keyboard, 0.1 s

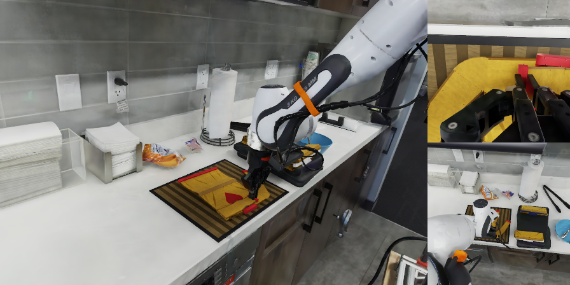R 179 507 770, 2 100 -1, -67 0 -74, 10. Camera 538, 4 41 91, 99 -11 0

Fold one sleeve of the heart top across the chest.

> z18
